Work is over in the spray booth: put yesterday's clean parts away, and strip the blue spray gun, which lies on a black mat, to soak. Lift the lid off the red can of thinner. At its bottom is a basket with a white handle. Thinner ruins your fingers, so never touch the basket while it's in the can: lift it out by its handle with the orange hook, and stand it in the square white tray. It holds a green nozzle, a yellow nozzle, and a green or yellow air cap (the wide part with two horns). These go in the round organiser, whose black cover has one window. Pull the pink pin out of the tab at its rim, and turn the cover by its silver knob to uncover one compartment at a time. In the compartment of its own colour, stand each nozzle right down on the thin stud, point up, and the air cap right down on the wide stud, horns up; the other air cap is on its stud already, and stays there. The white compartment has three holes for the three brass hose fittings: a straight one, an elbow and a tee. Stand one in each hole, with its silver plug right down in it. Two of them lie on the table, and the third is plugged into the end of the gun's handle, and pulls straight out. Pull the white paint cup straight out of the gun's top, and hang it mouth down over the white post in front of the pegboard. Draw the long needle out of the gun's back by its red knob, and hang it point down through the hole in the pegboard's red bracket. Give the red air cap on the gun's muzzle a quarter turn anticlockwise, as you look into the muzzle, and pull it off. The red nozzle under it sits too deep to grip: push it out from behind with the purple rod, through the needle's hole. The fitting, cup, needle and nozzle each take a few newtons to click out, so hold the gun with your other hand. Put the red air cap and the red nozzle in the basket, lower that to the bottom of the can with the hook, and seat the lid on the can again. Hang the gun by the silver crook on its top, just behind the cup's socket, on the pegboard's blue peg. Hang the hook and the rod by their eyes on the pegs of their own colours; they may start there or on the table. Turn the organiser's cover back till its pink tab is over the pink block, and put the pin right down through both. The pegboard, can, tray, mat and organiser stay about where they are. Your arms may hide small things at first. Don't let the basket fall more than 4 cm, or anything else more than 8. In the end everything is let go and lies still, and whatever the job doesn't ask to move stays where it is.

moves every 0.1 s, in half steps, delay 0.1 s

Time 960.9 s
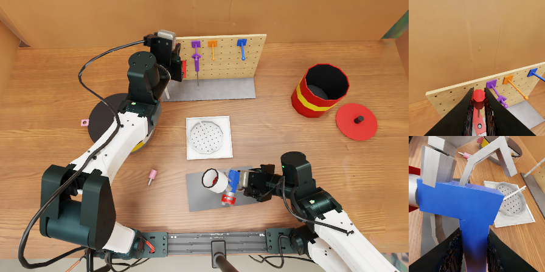C570 R524679281426559531512466593028 L479634367530519594595501469014

L502500499
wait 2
L505516502496502500490
L509528504494502501490
L510538506492502502490
L510538506492502502490
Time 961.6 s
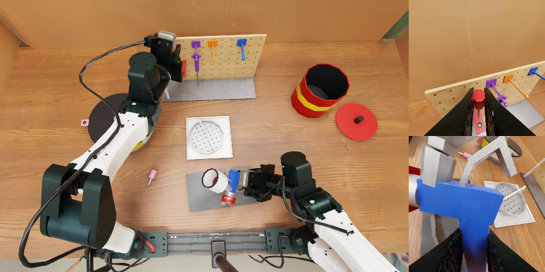C570 R524679281426559531512466593028 L479635367530520593595501469014

L509534504494502501490
L509528504494502501490
L509528504494502501490
L507526505494502501490
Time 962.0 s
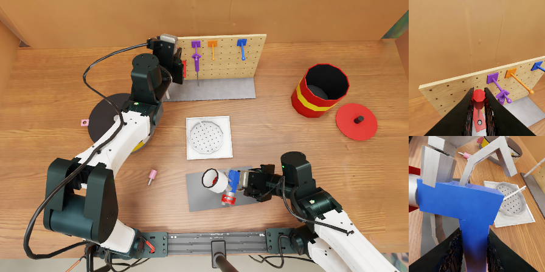C570 R524679281426559531512466593028 L479640368530523593595501469014

L506526503494502501490
L507524505
L508520502
L508516502
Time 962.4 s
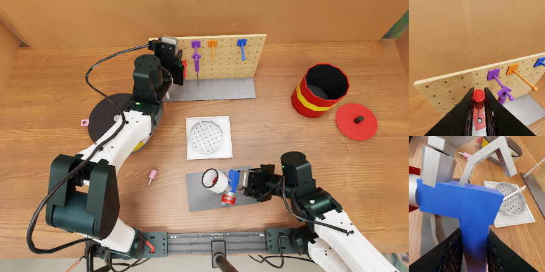C570 R524679281426559531512466593028 L479643368530525592595500469014

L507510501
L507508501
L507510501
L507510501
L504508500
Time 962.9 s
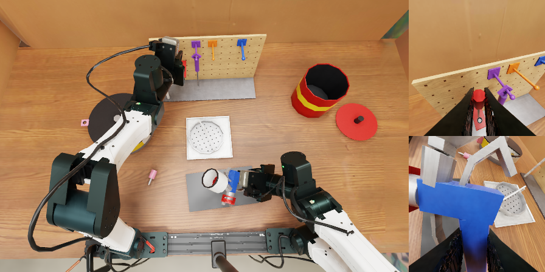C570 R524679281426559531512466593028 L479644368530525592595500469014

L503504501
hold
hold
L505508502498500501490
L507514501496502500490
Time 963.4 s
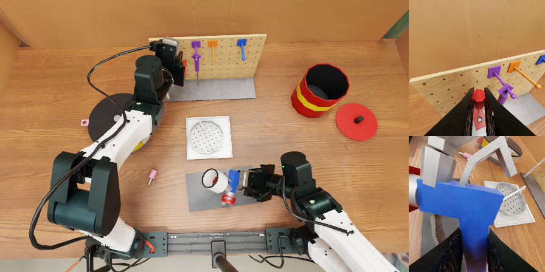C570 R524679281426559531512466593028 L479645369530526592595500469014

L508522502
L509522504496502500490
L509530504494502501490
L507536505492502502490
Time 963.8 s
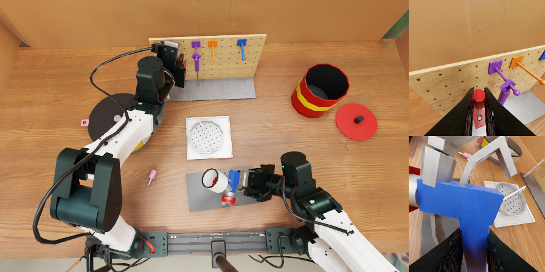C570 R524679281426559531512466593028 L479648369530529591595500469014

L506544503490502503490
L506544503490502503490
L506534503492502502490
L505528502494500501490
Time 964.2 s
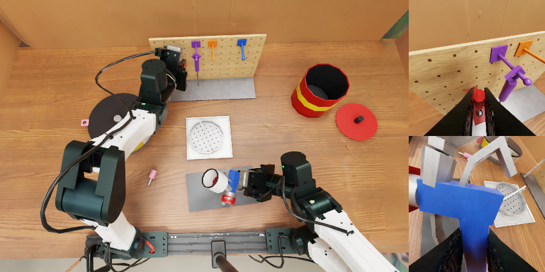C570 R524679281426559531512466593028 L480656370529534589595500469014

L507524501494500501490
L506522499494500501490
L504520500
L503514501
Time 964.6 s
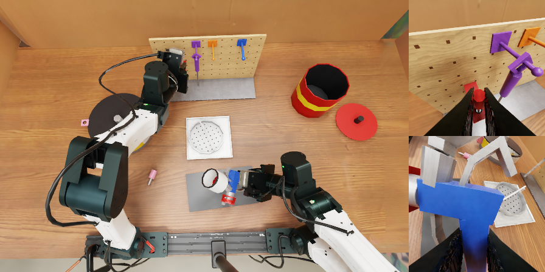C570 R524679281426559531512466593028 L480660370529537588595500468014

L502516499496500500490
L502516499494500501490
L502518499494500501490
L502516499
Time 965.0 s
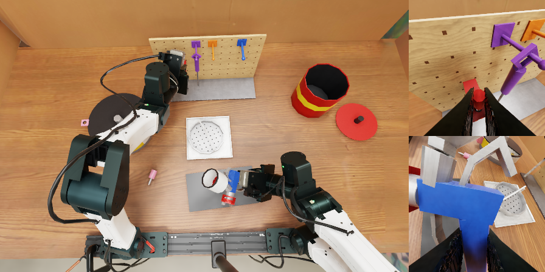C570 R524679281426559531512466593028 L480663370529538588595499468014

L502508499
hold
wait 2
L502502499497500499515
L502502499497500499515
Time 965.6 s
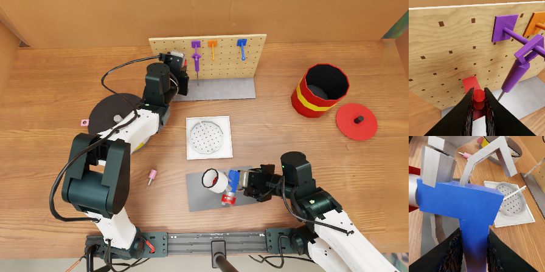C570 R524679281426559531512466593028 L480664370529540587595499468015

L503498501499500498512
L503496501
L501496502
L501496502
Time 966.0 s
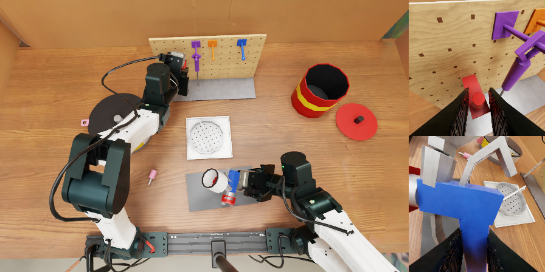C570 R524679281426559531512466593028 L480665370529541587595499468028

L501496502
L501496502
L501496502
L501496502
L499484498503500498500
L497474495
L489468476
L479460459
L474448441506500499500
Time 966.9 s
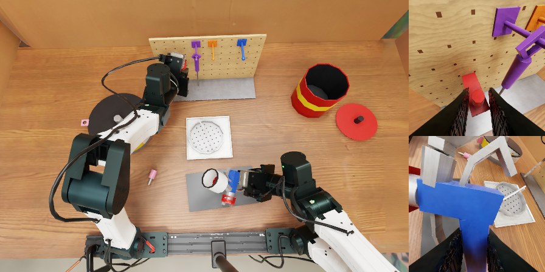C570 R524679281426559531512466593028 L480665368529542586595498469028

L472442433509500500500
R498498505 L478450423517508506505
R497494511498500501490 L482464414525514516505
R497492511 L485476433522514515500
